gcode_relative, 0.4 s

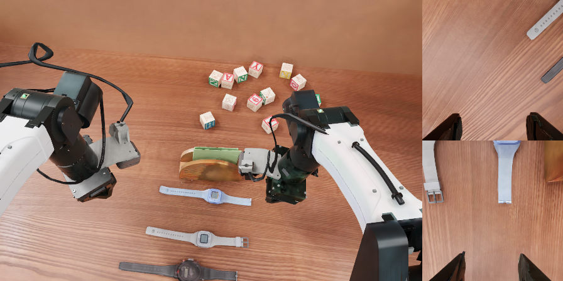R 337 -126 108, -6 25 -97, 100 -5 -7, 37. L 285 203 174, 3 -9 -100, -78 -62 3, 43. Camera 40 -17 805, 50 3 -87, 10 -99 2

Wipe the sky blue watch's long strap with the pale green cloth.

T1 G91 G1 X2.5 Y-32.4 Z30.1 A0.3 B-0.1 C-0.3 S37.2
T2 G91 G1 X0.0 Y0.0 Z0.0 A0.0 B0.0 C0.0 S41.6
